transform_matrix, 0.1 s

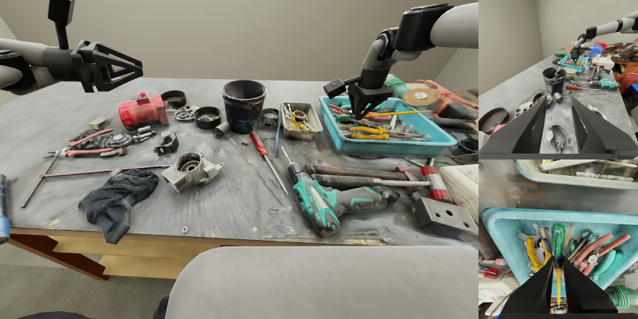R 525 -286 76, 0 -13 -99, 100 -1 0, 16. L 469 276 225, 37 -91 -17, -93 -37 0, 40. Base. Camera 62 61 365, 70 0 -71, 0 -100 0
right matrix: 0.005 1.000 -0.004 0.525 0.992 -0.006 -0.129 -0.286 -0.129 -0.003 -0.992 0.076; gripper: 0.016
left matrix: 0.060 -0.928 0.368 0.469 -0.163 -0.373 -0.914 0.276 0.985 -0.005 -0.173 0.225; gripper: 0.040
base: 0.000 0.000 0.000

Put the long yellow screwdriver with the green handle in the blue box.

right matrix: 0.026 1.000 -0.002 0.528 0.992 -0.026 -0.124 -0.290 -0.124 0.001 -0.992 0.070; gripper: 0.000
left matrix: 0.060 -0.929 0.366 0.469 -0.161 -0.371 -0.914 0.276 0.985 -0.004 -0.172 0.225
